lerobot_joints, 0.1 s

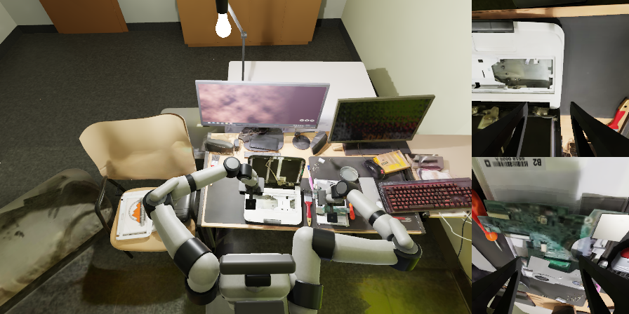R joints -18 96 -22 -125 -62 -47 -50, 370 -398 44, 21 -31 -93, 15 95 -28, 67. L joints -75 35 -69 -107 -19 -32 -79, 371 -18 146, 5 -2 -100, 9 100 -1, 49. Camera -130 43 1156, 57 0 -82, -2 -100 -1
{"right_j1.pos": -18.0, "right_j2.pos": 96.5, "right_j3.pos": -22.4, "right_j4.pos": -125.2, "right_j5.pos": -62.4, "right_j6.pos": -47.5, "right_j7.pos": -50.3, "right_grip.pos": 75, "left_j1.pos": -75.2, "left_j2.pos": 35.2, "left_j3.pos": -69.2, "left_j4.pos": -107.1, "left_j5.pos": -19.5, "left_j6.pos": -32.1, "left_j7.pos": -79.4, "left_grip.pos": 54}

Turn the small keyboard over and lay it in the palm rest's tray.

{"right_j1.pos": -21.4, "right_j2.pos": 100.3, "right_j3.pos": -24.1, "right_j4.pos": -125.2, "right_j5.pos": -52.8, "right_j6.pos": -44.5, "right_j7.pos": -53.1, "right_grip.pos": 76, "left_j1.pos": -75.2, "left_j2.pos": 35.2, "left_j3.pos": -69.2, "left_j4.pos": -107.1, "left_j5.pos": -19.5, "left_j6.pos": -32.1, "left_j7.pos": -79.4, "left_grip.pos": 54}
